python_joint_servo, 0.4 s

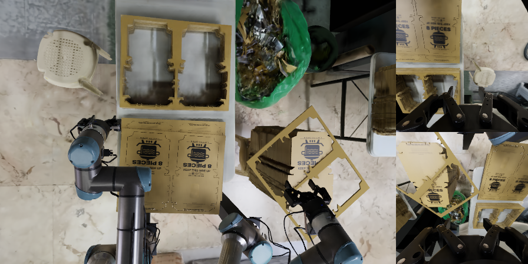R joints 46 -128 110 -94 -69 -41, 374 -318 1181, 50 1 -87, -1 100 1, 88. L joints 88 -85 98 -121 -90 -1, 602 381 1034, 31 -1 -95, 2 100 -1, 70. Camera 604 196 2089, -5 -16 -99, 0 -99 16
right.servo_j([0.796, -2.226, 1.914, -1.644, -1.206, -0.712])
right.gripper.move(0.088)
left.servo_j([1.535, -1.481, 1.704, -2.110, -1.578, -0.013])
left.gripper.move(0.070)

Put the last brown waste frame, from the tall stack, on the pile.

left.servo_j([1.607, -1.678, 1.922, -2.156, -1.597, 0.058])
